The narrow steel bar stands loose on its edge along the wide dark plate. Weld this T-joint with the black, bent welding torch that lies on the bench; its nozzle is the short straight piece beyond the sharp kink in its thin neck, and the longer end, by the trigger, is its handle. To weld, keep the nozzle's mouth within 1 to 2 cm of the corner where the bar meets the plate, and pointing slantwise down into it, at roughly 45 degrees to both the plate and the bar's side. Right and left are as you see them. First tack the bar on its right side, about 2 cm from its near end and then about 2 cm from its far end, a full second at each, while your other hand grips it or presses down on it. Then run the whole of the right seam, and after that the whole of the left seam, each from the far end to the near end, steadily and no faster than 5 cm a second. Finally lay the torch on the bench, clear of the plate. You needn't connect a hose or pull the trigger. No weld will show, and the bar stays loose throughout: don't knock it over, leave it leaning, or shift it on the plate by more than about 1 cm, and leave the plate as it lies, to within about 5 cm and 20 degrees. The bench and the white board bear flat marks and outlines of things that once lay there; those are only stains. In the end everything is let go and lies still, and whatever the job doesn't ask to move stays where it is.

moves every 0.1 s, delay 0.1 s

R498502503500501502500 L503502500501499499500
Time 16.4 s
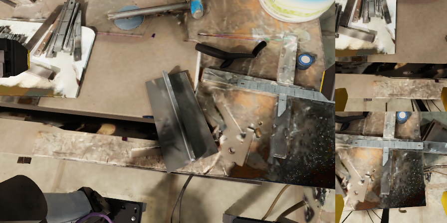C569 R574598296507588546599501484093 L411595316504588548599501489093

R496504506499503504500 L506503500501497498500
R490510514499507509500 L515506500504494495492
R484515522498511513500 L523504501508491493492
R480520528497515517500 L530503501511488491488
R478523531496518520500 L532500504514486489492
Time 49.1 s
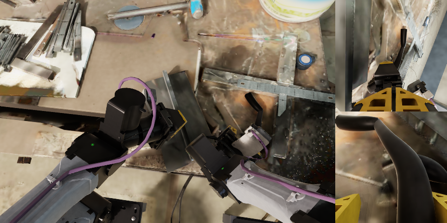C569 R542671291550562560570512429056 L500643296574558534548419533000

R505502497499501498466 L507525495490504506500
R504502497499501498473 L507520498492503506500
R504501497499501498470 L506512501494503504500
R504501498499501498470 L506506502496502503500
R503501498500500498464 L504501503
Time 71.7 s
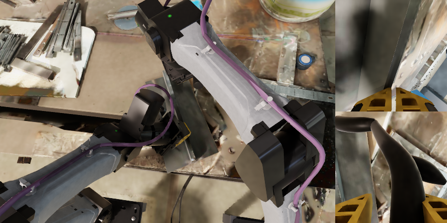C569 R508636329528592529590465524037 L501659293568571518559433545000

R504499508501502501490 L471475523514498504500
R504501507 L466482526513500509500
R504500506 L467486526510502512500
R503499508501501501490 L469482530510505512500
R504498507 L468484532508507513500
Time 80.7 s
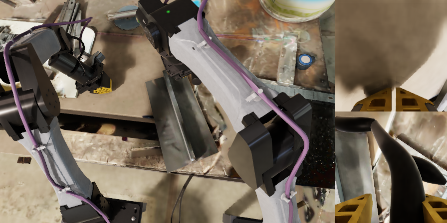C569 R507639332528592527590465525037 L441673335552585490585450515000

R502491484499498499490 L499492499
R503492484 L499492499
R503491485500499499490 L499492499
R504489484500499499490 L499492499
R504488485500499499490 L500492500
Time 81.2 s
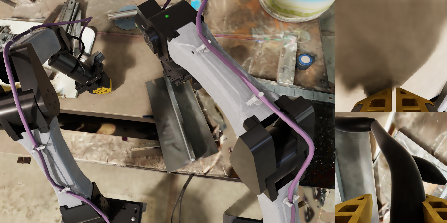C569 R507640329529592525589464527037 L441673335551585490586451515000

R505487485 L501493500
R505488485500499499490 L502494501
R506489484 L501496501
R506489484499499498490 L501496501
R506490483 L501496502
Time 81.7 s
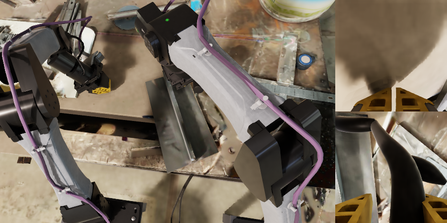C569 R508639326529592525589464528037 L441672335550586490586452515000

R507490483 L502496502
R507490483499499498490 L502496502
R507489484 L501496502
R506489484 L501496502
R507490483499499498490 L501496502
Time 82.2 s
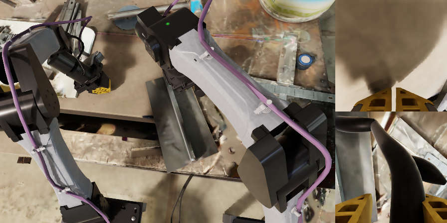C569 R508639323530592524588464530037 L440672335550586489586452515000

R507490483 L502496502
R507491484 L502496502
R508491483499499498490 L501496502
R508491483499499498490 L501496502
R507491483 L501496502
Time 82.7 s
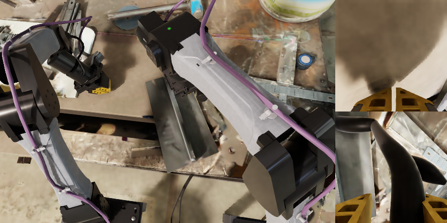C569 R509639320531592523588463531037 L441672334550586489586452515000

R508492482498499498490 L501496502
R507492483 L501496502
R507492483498499498490 L501496502
R508493481498499497490 L501496502
R509493480498499497490 L501497503
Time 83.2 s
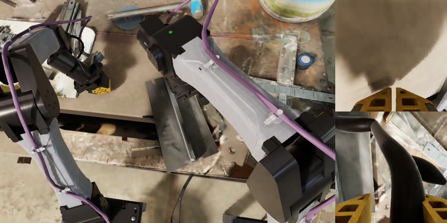C569 R510639318531592522587463532037 L441672334550586489586452515000

R509493479498499497490 L501498503
R509492482498499497490 L501498503
R509492482498499497490 L501498503
R510493481498499497490 L501498503
R511493479497499497490 L501499503
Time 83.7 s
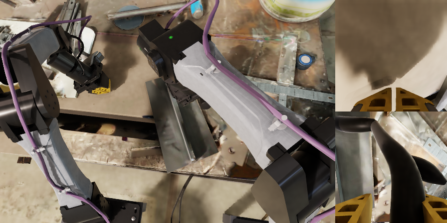C569 R511638314532592521587463533037 L441671334550586489586452515000

R511493479497499497490 L501499503
R510493481498499497490 L501499503
R510494480497499497490 L501499503
R510494480497499497490 L501498503
R511494480497499497490 L500499503
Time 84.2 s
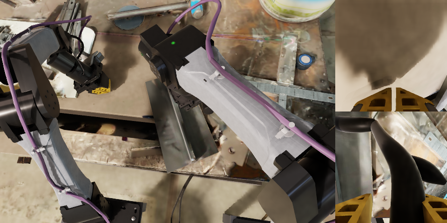C569 R512638311532592520586462535037 L441671334550586489586452515000

R511495479497499496490 L500499503
R511495480497499496490 L501499503
R510495479497499496490 L502501503500500498500
R511495479497499496490 L502504503
R512494480497499496490 L502506502499500498500
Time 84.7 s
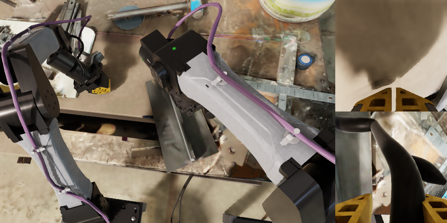C569 R513638308533592520585462536037 L441671334550586489586452515000

R512494480497499496490 L504509501497500498500
R512494480497499496490 L504512501497500498500
R512495480497499496490 L504514500496500498500
R512496479496499496490 L505518498495500497500
R513496479496499496490 L505521497494500497500
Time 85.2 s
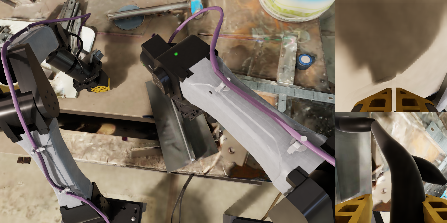C569 R514638306533592519585462537036 L440670336550586490586452514000

R513496479496499496490 L506522497494501497500
R512496479496499496490 L507523496493501497500
R512496478496499496490 L507523497494501497500
R512496479496499496490 L507522496494501497500
R513496478496499496490 L507523496494501497500
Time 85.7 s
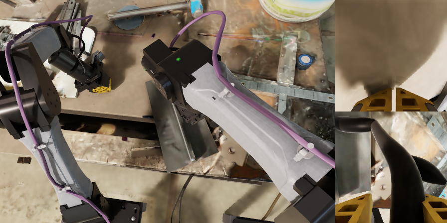C569 R515638303533592519584462538036 L441673336550586488586452515000

R513496478496499496490 L507525496493501497500
R512496478496499496490 L507526496493501497500
R512497478496498495490 L508529495493501497500
R500500500500500500490 L500500500500500500500
R500500500
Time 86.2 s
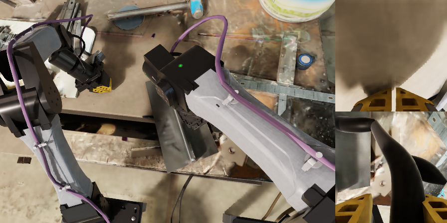C569 R516637300533592519583462540036 L441673336551585487586451516000

hold
R501499498
R502499497
R503499497
R503499497
R504499494498500498490
R506499491497500497490
R508499489496500497490
R510498487496500496490
R512498485495500495490
R514498482495500495490
R515498480494499494490
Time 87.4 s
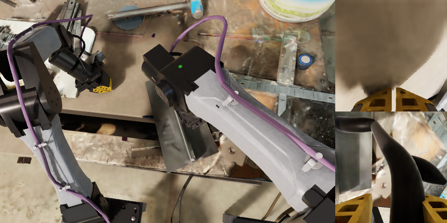C569 R515637301532592520584462539036 L441673336551585487586451516000

R516498478494499494490
R517497477494499494490
R517496476494499494490
R516496477494499494490
R516497477494499494490
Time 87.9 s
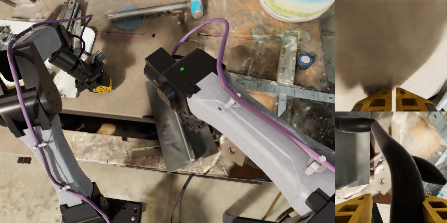C569 R517637299534592518583461540036 L441673336551585487586451516000

R516498476494499494490
R517498475494498494490
R517498475494498494490
R516498475494498494490
R516498475494498494490
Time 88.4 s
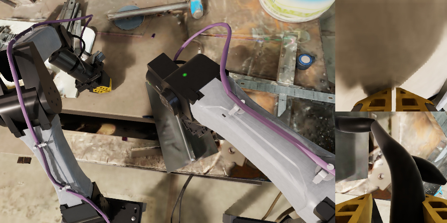C569 R518637296535592517582461541036 L441673336551585487586451516000

R516498475494498494490
R516498475494498494490
R516498475494498494490
R516498475494498494490
R517499475494498494490
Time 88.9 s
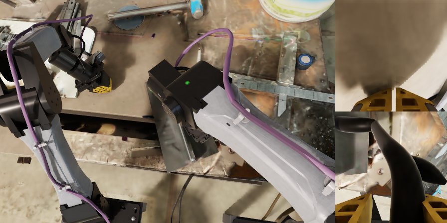C569 R519637292535592517581461543036 L441673336551585487586451516000

R517499475494498494490
R517499475494498494490
R516498475494498494490
R517499475494498494490
R517499474494498494490
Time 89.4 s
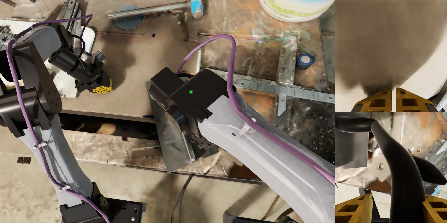C569 R520637289535592517580461545036 L441673336551585487586451516000

R517500474494498494490
R517500475494498494490
R517500475495498494490
R517500475494498494490
R517500476495498494490
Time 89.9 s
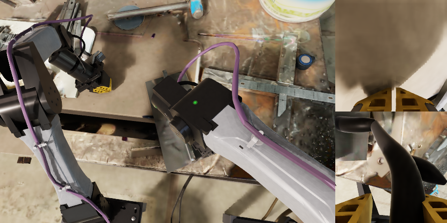C569 R522637285535592518579461547036 L441673336551585487586451516000

R500500500500500500490 L500500500
R500500500
hold
R501500498
R504501494498500498490
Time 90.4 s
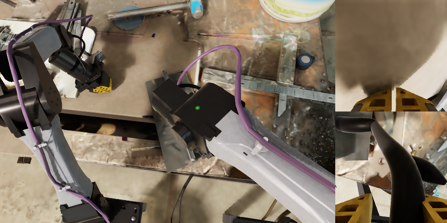C569 R521637285534592519579461547036 L441673336551585487586451516000

R507501492497499497490
R509501489497499496490
R510501487496499496490
R512501484496499495490
R514502482495498495490 L500499501
R516502480495498494490
R517501479494498494490
R517501479494498493490
R518501478494498493490
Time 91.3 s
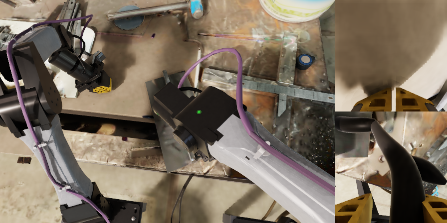C569 R522637283534592519579461548036 L441673336551585487586451516000

R519502477494498493490
R519501477494498492490
R519501477494498493490
R518502477494498493490
R519502476494498493490
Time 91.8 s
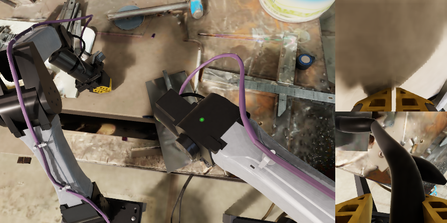C569 R523638280535592519577461549036 L441673336551585487586451516000

R519502476494497493490
R519502476494497493490
R519503476494497493490
R519503476494497493490
R519503476494497493490
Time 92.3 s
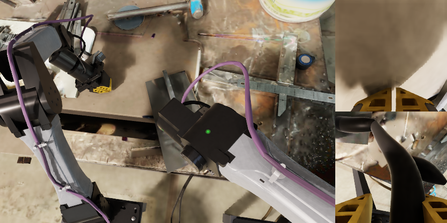C569 R525638277534592520576460551036 L441673336551585487586451516000

R520503476494497493490
R519504476494497493490
R520504476495497493490
R519504477495497493490
R520504477495497494490
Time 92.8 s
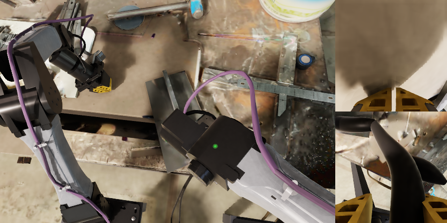C569 R526638273533592522575460553036 L441673336550585487586452516000

R520505478495497494490
R520505478495497494490
R517505481494497493490
R516505481495497493490 L500501499
R517505481495496494490 L501502499
